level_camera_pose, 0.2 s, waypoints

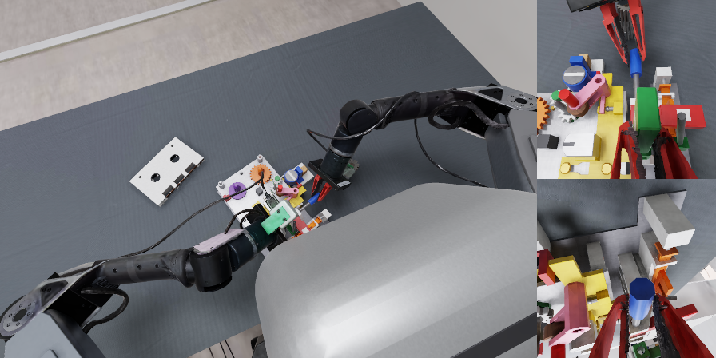R 130 669 223, -26 83 -49, 59 -27 -76, 14. L 38 604 146, 60 63 50, 60 7 -80, 11. Camera 773, 0 93 38, 100 0 0
R532667306474583451559473424014 L510651286560563550560507420011

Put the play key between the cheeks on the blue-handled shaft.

R532667306474583451559473424012 L509651287559563550560507420000
